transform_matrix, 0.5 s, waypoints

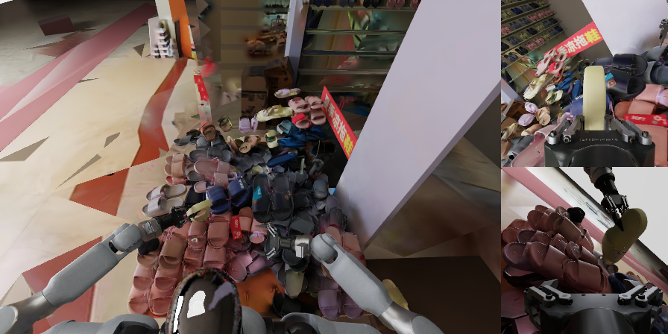R 371 -123 359, 34 87 -35, 76 -4 65, 102. L 489 123 422, 62 -73 -28, -73 -42 -53, 27. Camera -101 -65 1274, 70 -5 -71, -4 -100 3
right matrix: -0.556 0.757 0.344 0.371 0.489 -0.037 0.872 -0.123 0.673 0.652 -0.349 0.359; gripper: 0.102
left matrix: -0.274 -0.735 0.621 0.489 -0.535 -0.420 -0.733 0.123 0.799 -0.533 -0.278 0.422; gripper: 0.027

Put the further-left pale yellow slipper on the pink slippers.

right matrix: -0.762 0.591 0.264 0.371 0.338 0.015 0.941 0.002 0.552 0.806 -0.212 0.369
left matrix: 0.247 -0.872 0.422 0.487 -0.433 -0.489 -0.758 0.151 0.867 0.004 -0.498 0.454; gripper: 0.001
